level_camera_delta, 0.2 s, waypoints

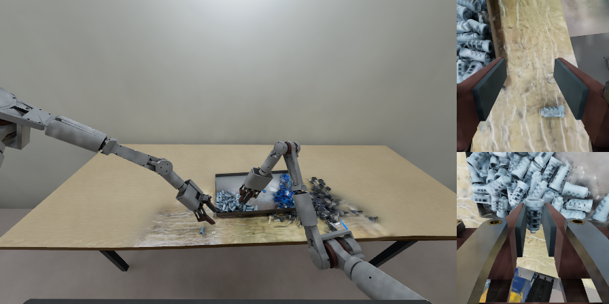R 68 598 445, -35 94 2, 93 35 5, 15. L -62 607 373, 54 84 -8, -14 0 -99, 48. Base. Head 0 36. Camera 679, 0 59 81, 100 0 0

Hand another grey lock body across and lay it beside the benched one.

R495500493500503505485 L507496504499500495502 B500500500 E500500
